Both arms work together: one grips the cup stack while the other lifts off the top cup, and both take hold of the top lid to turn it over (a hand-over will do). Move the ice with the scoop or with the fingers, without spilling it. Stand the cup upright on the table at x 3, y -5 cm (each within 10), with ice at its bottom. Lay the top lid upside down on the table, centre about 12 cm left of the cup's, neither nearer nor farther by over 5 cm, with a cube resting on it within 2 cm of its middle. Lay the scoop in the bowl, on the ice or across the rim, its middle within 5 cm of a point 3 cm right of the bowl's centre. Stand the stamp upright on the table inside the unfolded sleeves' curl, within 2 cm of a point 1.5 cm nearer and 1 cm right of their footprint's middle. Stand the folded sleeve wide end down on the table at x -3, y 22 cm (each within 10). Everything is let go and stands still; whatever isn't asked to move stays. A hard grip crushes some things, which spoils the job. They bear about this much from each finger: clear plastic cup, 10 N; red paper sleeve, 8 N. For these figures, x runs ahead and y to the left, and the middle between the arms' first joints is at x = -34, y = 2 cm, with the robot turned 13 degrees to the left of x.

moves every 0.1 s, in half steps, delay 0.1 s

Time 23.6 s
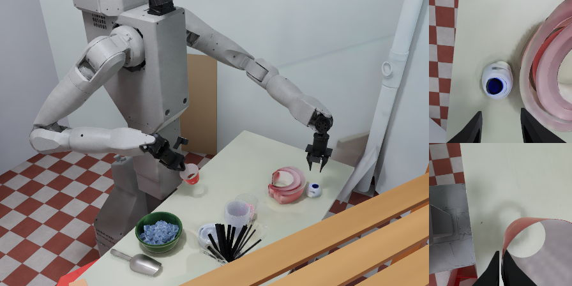C534 R467764590549580536573485433004e334722591 L602761585495599485408501539039e548699685

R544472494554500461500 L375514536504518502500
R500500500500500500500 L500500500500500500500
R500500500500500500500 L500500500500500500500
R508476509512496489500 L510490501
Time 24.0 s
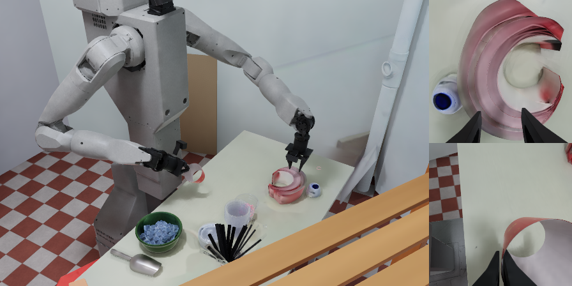C534 R471761591558563552572490431004e336724597 L587765590492599488411498546039e546702695

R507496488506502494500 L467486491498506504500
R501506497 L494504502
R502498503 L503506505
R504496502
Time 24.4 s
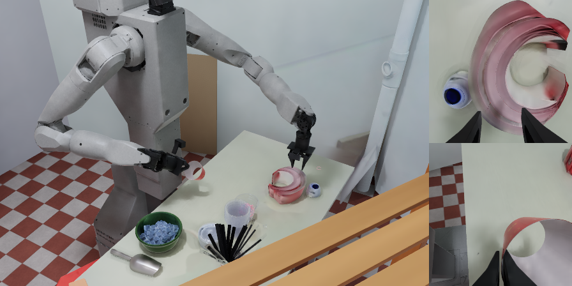C534 R471761590560559554571490431004e336724597 L586762589492599487411499546039e547701695

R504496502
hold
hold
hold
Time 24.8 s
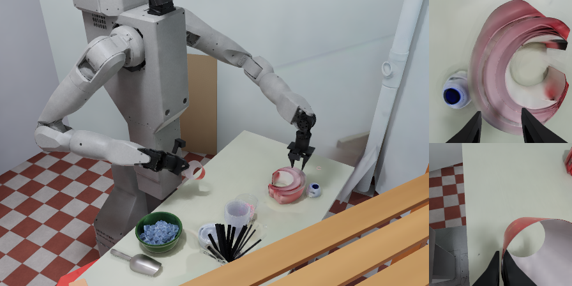C534 R471760590560559554572491431004e336724597 L586762589492599487411499546039e547701695

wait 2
L511502498501514497533
L523504494501528497533
L542504494502544499519
L552498484500556500500
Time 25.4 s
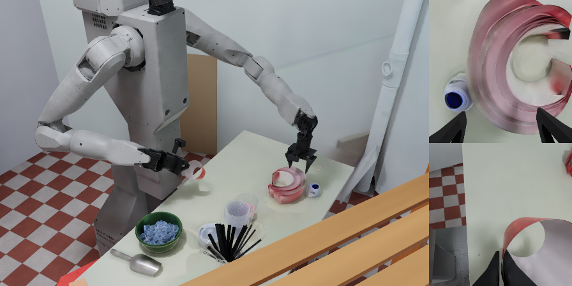C534 R471760591560559554572491431004e336724597 L588765590491599489420499560070e548700693

L557494481499558498500
L554496480499558498500
L553502481500560500500
L553506481502560499500
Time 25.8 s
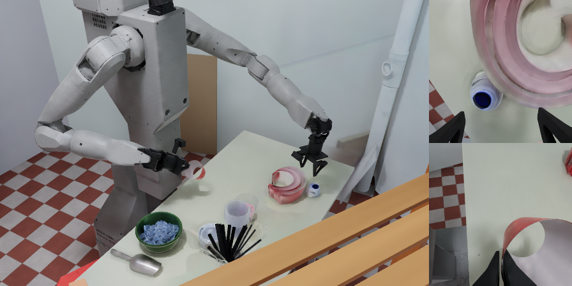C534 R471760590560559554572491431004e336724597 L601766587487599494458500591071e551695682

L541512482502548499500
L529516483500536500500
L514526488498518501500
L503530493
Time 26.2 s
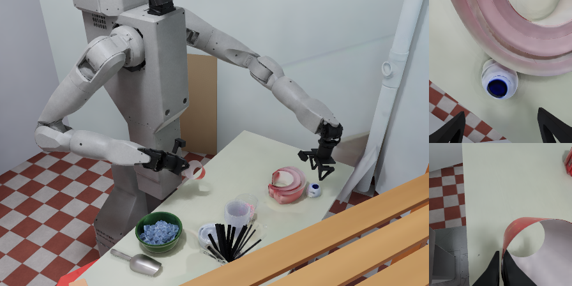C534 R471760590560559554572491431004e336724597 L607769585487599498483500598071e552693673

L497522499
L497512502
hold
hold
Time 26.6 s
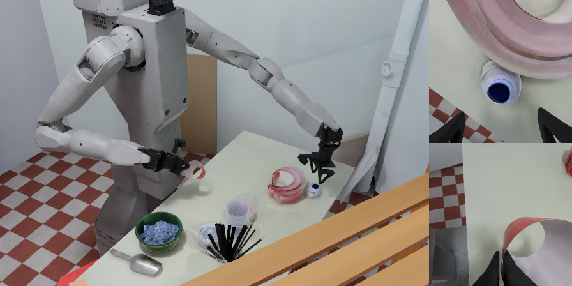C534 R471760590560559554572491431004e336724597 L607772585486599498483499599071e551694671

hold
hold
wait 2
L500516500
L496534501
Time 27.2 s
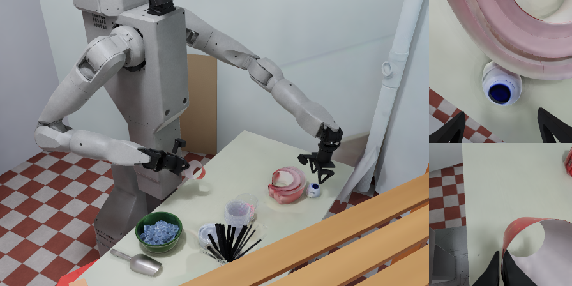C534 R471760590560559554572491431004e336724597 L608773585487599498484500599071e551694670

L493544500
L488550501
L490546499
L493540500
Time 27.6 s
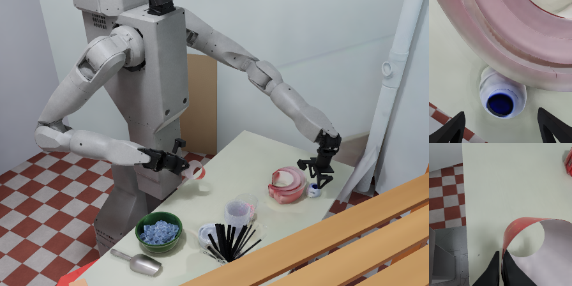C534 R471760590560559554572491431004e336724597 L607780585487599498483500599071e549696668

L494532499
L497528499
L497524499
L497522499
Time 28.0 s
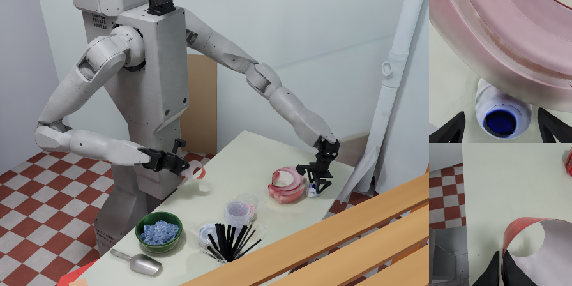C534 R471760590560559554572491431004e336724597 L607787585487599498483500599071e547698664

L497514499500500500473
L497506499500500500473
L498502501500500500486
L498502501500500500487
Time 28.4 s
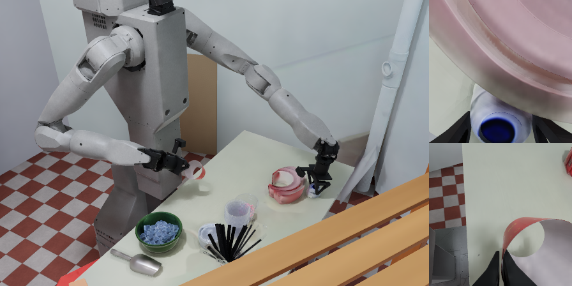C534 R471760590560559554572491431004e336724597 L607788585487599498483500599058e547698663

L499502503500500500487
L499502503500500500487
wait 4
L506478498
L512454497
L511460495
L518474498
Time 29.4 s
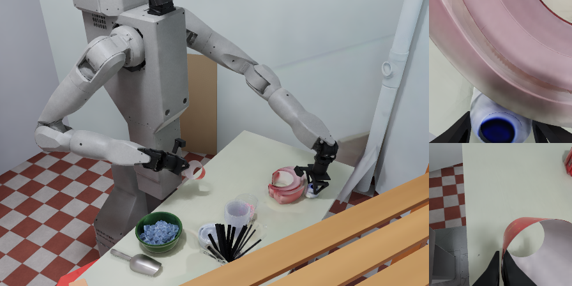C534 R471760590560559554572491431004e336724597 L605785582486599498486500599058e547698664

L514486503
L508492504
L507494503
L507494503
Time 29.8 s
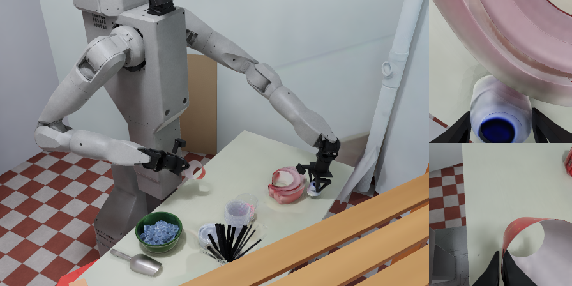C534 R471760590560559554572491431004e336724597 L607784583487599498485500599058e548697664

L504494499
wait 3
R508494497512500492500 L500478500
R519486497522500483500 L500456500
R531482489535500474500 L504424499
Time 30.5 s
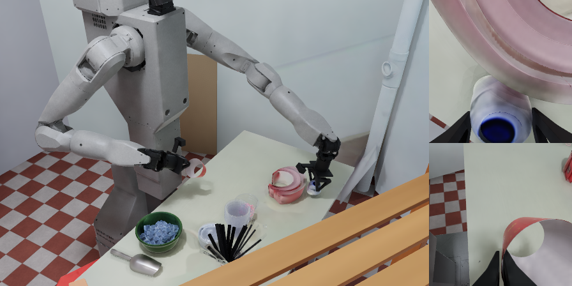C534 R473758592563552558572491431004e337725597 L606782583486599499485499599058e548696665

R538480484544498468500 L509402499
R542478484547500466500 L487412502499488498490
R544478483545500467500 L464434507499474498490
R544476483547500466500 L424474520500458500490
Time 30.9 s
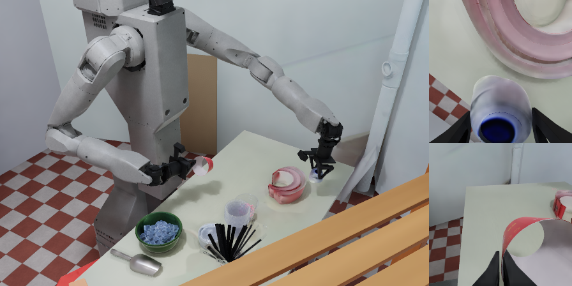C534 R480752590570511571571498430004e347731601 L604761582487599496475501597058e552693676

R544476483547500466500 L397510533503446501490
R537482487537500473500 L380524540504442502490
R529488493528500481500 L376520538501440502490
R514496495513500491500e518508495 L395518530498446501490e472532577
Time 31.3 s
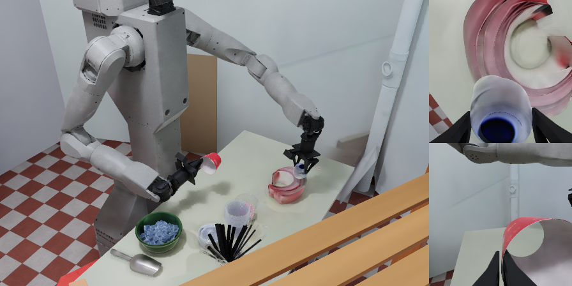C534 R487747587568477570572504431004e358737603 L584763588489599493439499579058e549698691

R505500497e502502489 L409524525500454500490
R499504498 L449532517500476500490
R497504495 L483536507
R497502495 L499524503
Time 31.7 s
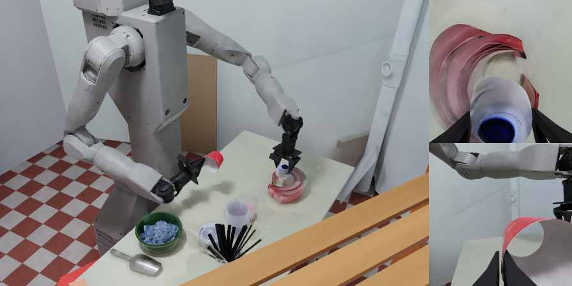C534 R488747587568474569572504431004e360737603 L572767591491599490424499565058e546702699

R498502497 L502506499
hold
L499498496
L499500496
L499500496
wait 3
L499504498498520494490
L496508498498542489490
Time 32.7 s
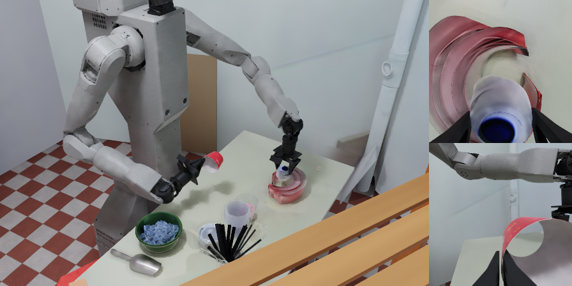C534 R488747587568475569572504431004e360737603 L573769592491599490425500567058e545703700

L493508497498548487490
L497504495497546485490
L502516499496526491490
L505528504499506498490
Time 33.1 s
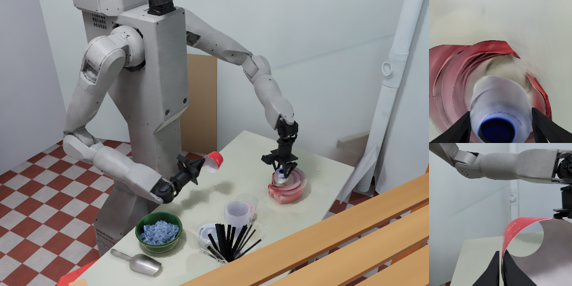C534 R488747587568475569572504431004e360737603 L571771589497599489452508587058e546702700

L503544505
L499552506
L493552504
L490548499
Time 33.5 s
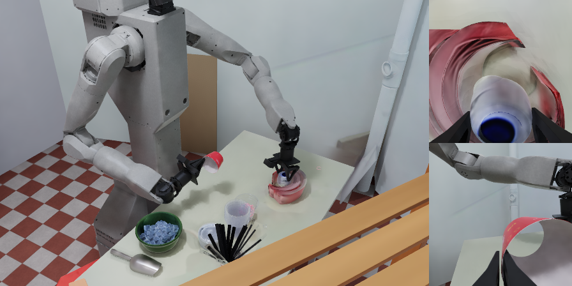C534 R488747587568475569572504431004e360737603 L574778592498599490450508586058e545703700

L492536496
L493528497
L497524499
L498524501
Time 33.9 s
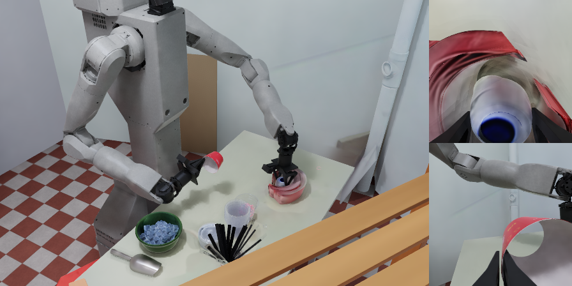C534 R488747587568475569572504431004e360737603 L573785591497599489451508587058e543705698

L496518501
L494510502
L494504499
hold
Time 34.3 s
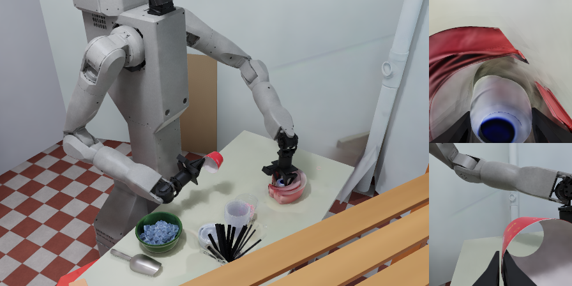C534 R488747587568475569572504431004e360737603 L573787592497599490451508587058e543706698

L497502499
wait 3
L499502498502500499514
L500502500502500499507
L499500498500500500505
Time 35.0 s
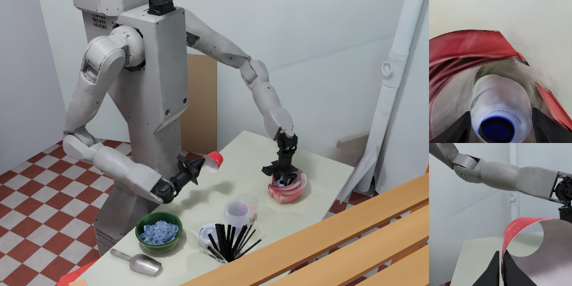C534 R488747587568475569572504431004e360737603 L572787591498599490451508587066e543706698

hold
hold
hold
L501492502
L501482502
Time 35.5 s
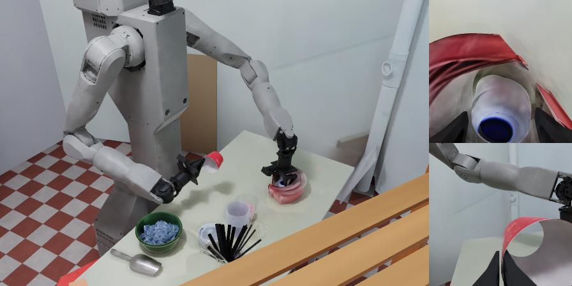C534 R488747587568475569572504431004e360737603 L572787591497599490451508587066e543706697

L501468502
L499456498
L504440499
L509430503
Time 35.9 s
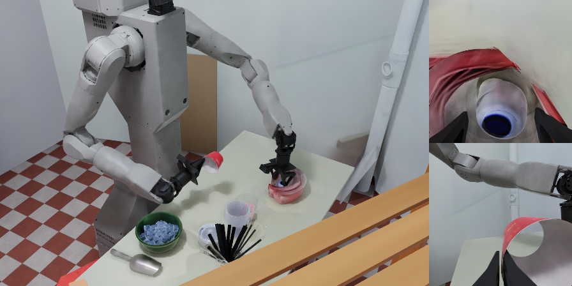C534 R488747587568475569572504431004e360737603 L570782590497599490452507587066e544705698

L511422502
L509420499
L496422501492498506477
L481424503485496513477
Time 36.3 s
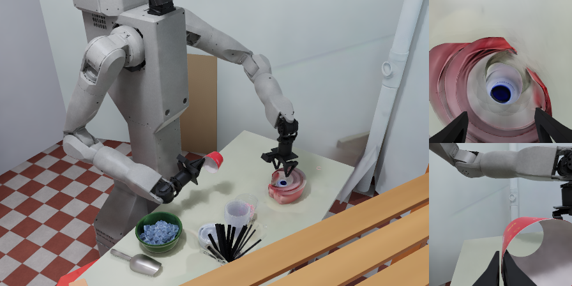C534 R488747587568475569572504431004e360737603 L570765589495599488451508587053e547700702

L460454512475490524489
L462490519478490525500
L447518526479490529500e461532560
L454516521481492525500e461530550
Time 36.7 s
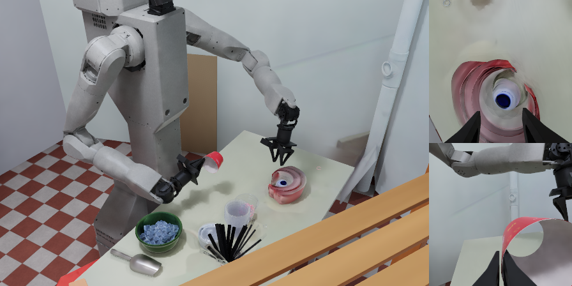C534 R488747587568475569572504431004e360737603 L564758590481594471444514582041e544701711

L444504514472490531500e457528558
L448506516476490526500
L451508521475490527500
L455508519478492525500
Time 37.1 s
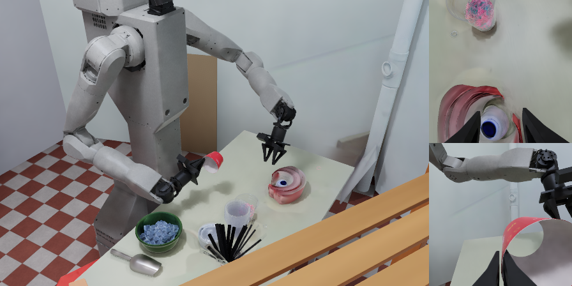C534 R488747587568475569572504431004e360737603 L555756591469582453436518575041e538705719

L449506517476490528500
L454506514478490525500
L448504516474490530500
L455506516477492527500
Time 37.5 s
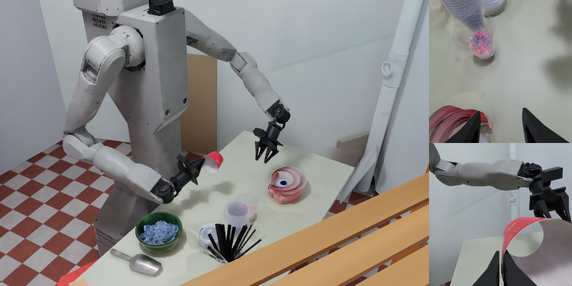C534 R488747587568475569572504431004e360737603 L546755592458565436428519567041e530708728

L446506517474490530500
L454504514478490525500
L447500514474490530500
L454504514478492525500
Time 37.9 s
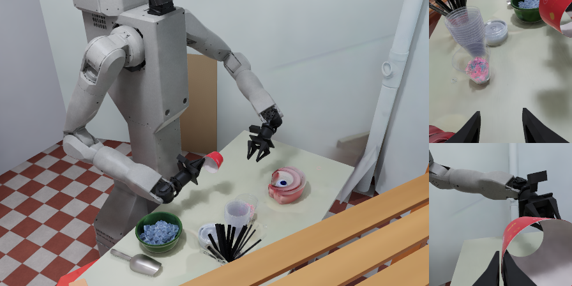C534 R488747587568475569572504431004e360737603 L537754594453543423420516558041e522712735

L447502514474490530500
L456500513476490526500e446526520
L448500513471488532500e432534517
L451504506476492526500
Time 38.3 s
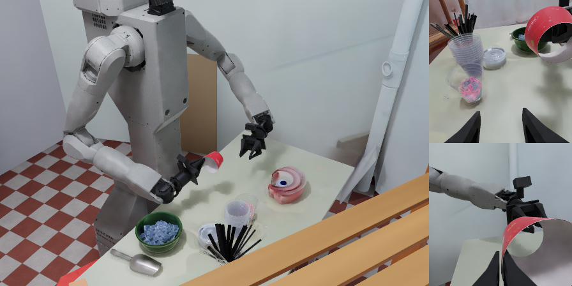C534 R488747587568475569572504431004e360737603 L529752597453516413413511549041e511716740

L437504506470490535500
L457502507478490525500
L448496509470486535500
L439494493472490531500
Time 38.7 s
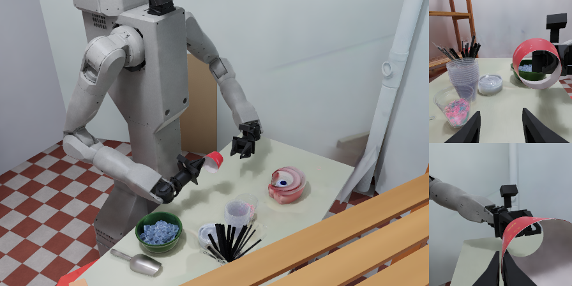C534 R488747587568475569572504431004e360737603 L520752598458492410409502542041e501721741

L442492471476490526500
L454494461489498512500
L480486463495498503500
L502488477
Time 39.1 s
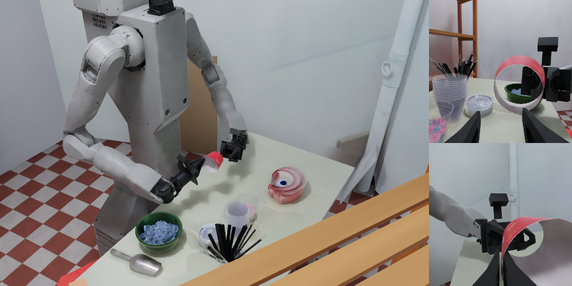C534 R488747587568475569572504431004e360737603 L508751592464474410408493538041e491727738

L506494494
L504498499
hold
Le492504498
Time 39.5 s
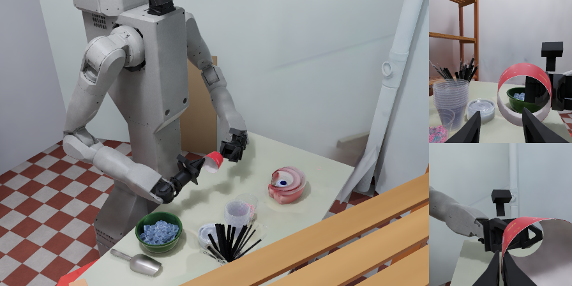C534 R488747587568475569572504431004e360737603 L509749591464474410408494538041e491728736

L500496483
L496490466e502512477
L484492462
L487488466
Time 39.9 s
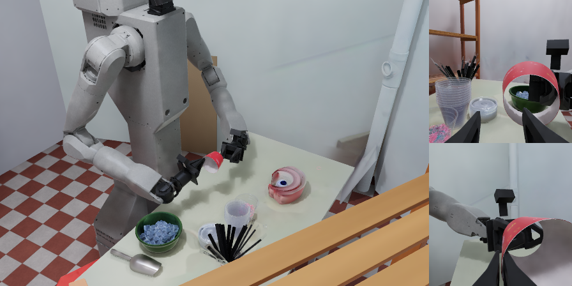C534 R488747587568475569572504431004e360737603 L508750587464476410408494538041e491729734

L495488472
L493490476
L492494484498500501474
L496496493498500501474
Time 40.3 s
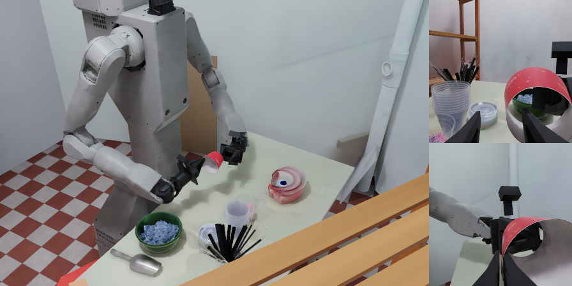C534 R488747587568475569572504431004e360737603 L508748583465475410407495538029e491731731

L497498499500500500487
hold
hold
hold
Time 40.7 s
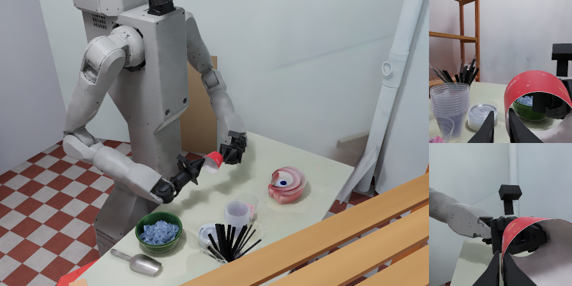C534 R488747587568475569572504431004e360737603 L508748583465475410407495537015e491731731

hold
hold
L499500498500500500492
L500500500500500500492
hold
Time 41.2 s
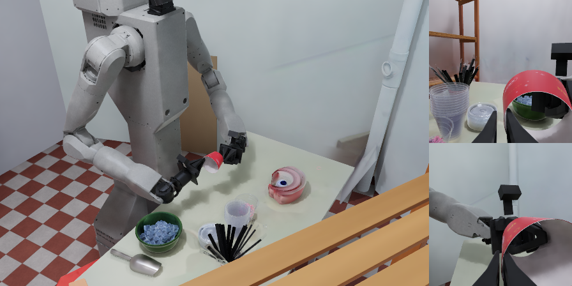C534 R488747587568475569572504430004e360737603 L507748583464475410408495538007e491731731

hold
hold
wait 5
R500500500500500500522
R500500500500500500522
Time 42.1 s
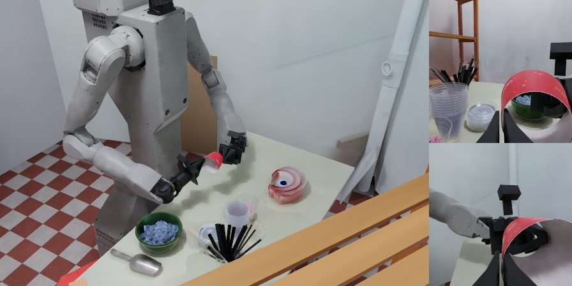C534 R488747587568475569572504431008e360737603 L507748583465475410408495538005e491731731

R502500499502502499512
L493502500
L493502500
L496502501
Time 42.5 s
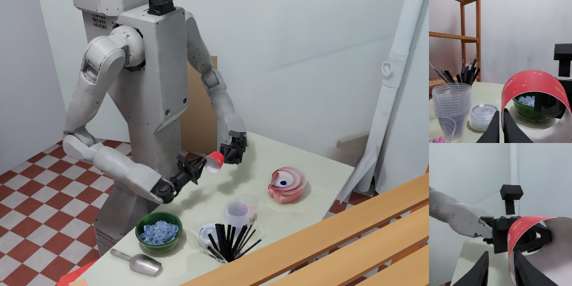C534 R488747587567475569572503431024e360737603 L508748583465475409407495537005e491731731

R496502493
R488504486
R479508476 L505506518
R471514471 L512510535
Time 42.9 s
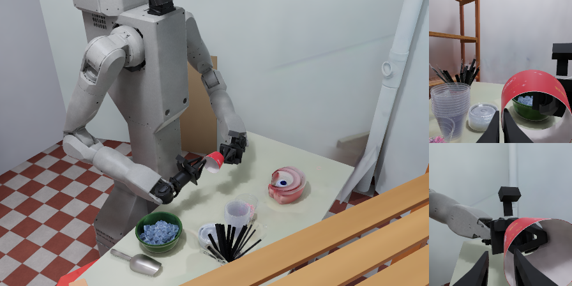C534 R487746585568474569572503430024e359737602 L508747583465475410407495538005e491731731

R460520462 L521518549510500493500
R452522458e464484457 L529526558522500485500
R485522424495522513540e465484470 L535530556541500472500
R517522390487544523540 L534526550553500464500
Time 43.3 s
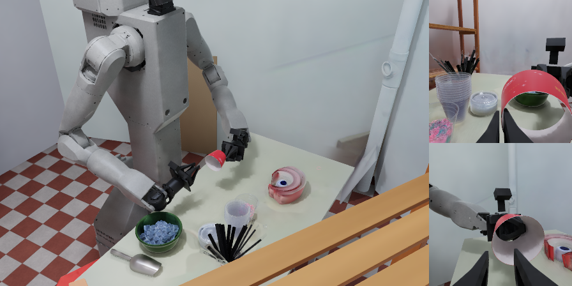C534 R481751574572477565567504426039e355736599 L512753592464492407407497537005e496724740

R530514376487556523540 L529520546557500459500
R533508391490554521531 L534516543557500459500
R533514396490552524519 L533516538555502460500
R532512389490552524507 L533516535555502460500e543460514
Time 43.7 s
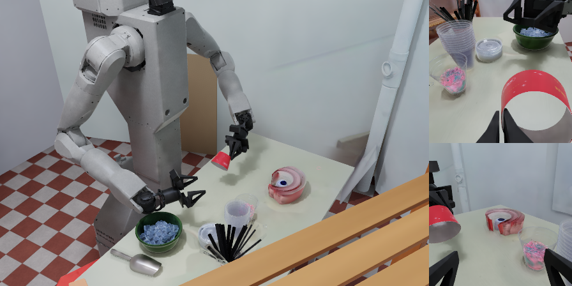C534 R488754547595497531531505405089e355736600 L517759601467540415408507538005e506712749

R535508392487552521500 L533516535555500460500e540470502
R541510403489552519500 L530514533554500461500
R551516444494530509500 L527512533554502461500
R556522476500506500500 L537508530552502460500
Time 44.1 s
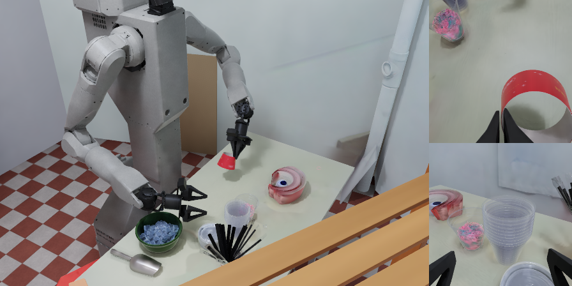C534 R494757528599512497497499400089e362738603 L522765610483579441411514544005e515707748

R550526493 L539512522548500460500
R538522491 L539520522548500460500
R519510497 L527536511529500475500
R508502502 L522550500511500488500e496522476
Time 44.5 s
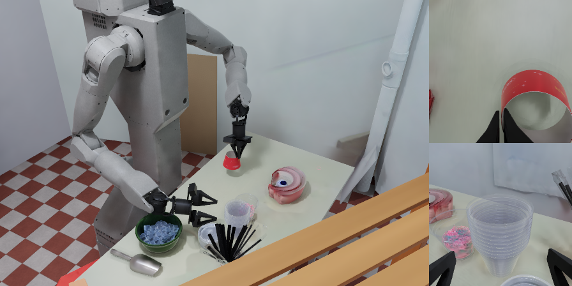C534 R501761526599512498498500400089e368741601 L526769615500594465415519550005e522706743

R502502503 L513546494e481528489
L494542502
L491530501
L498520497
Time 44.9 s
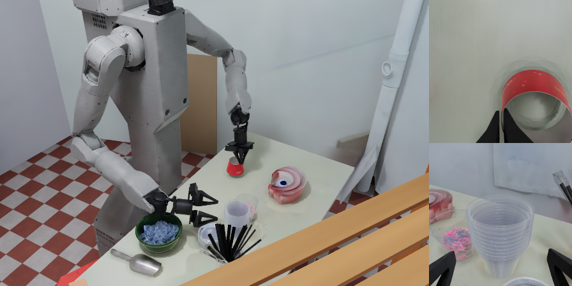C534 R502761526599512498498500400089e369741601 L529778616504595468416520550005e521709740

L501516497
L502518499
L500512500e486512497
L499504498e489510498
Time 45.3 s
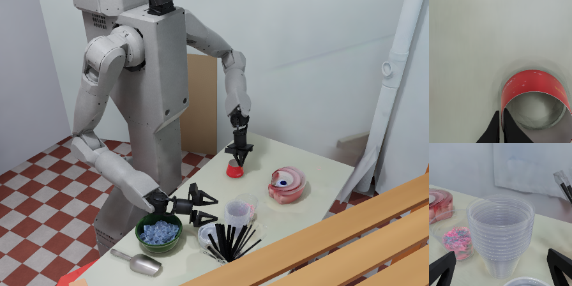C534 R502762526599512498498500400089e369741601 L529780615504594467416521550005e520710740

L494502499
L496502498
hold
hold
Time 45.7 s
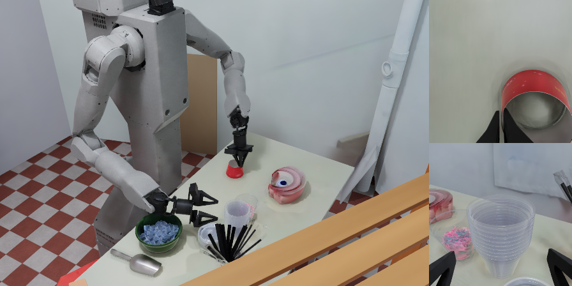C534 R502762526599512498498500400089e369741601 L529781615504594467416521550005e518711740

hold
hold
hold
R514510500 L500500500500500500516
R527518501 L500500500500500500516
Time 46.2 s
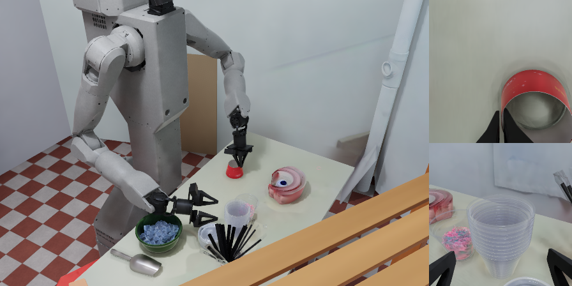C534 R502762527599512498498500400089e370741601 L529781615504594467416521550011e518711740

R538520499 L501492504500500500510
R539514498 L500482507
R539510493 L501470512
R540508495 L499458513e497490517
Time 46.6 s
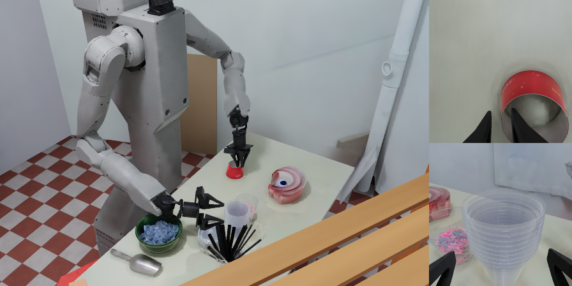C534 R509766527599512499499500400089e374742600 L528779615503594467416521550020e518711740

R541506496 L502448525e498482526
R541504496 L499444527
R535500495 L489428505504506502500
R528498495 L497410473503510501500
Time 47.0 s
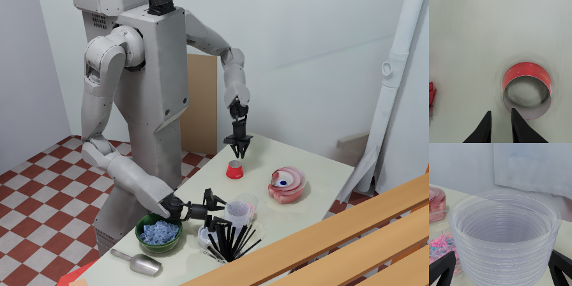C534 R517768527599512499499500400089e381744598 L525768619500595469416517552020e521708741

R525496495 L509418410498526497500
R525498498 L512438364496538493500
R516498499 L494460338499550498500e558546333
R508498497 L490460314500556500500e557546302
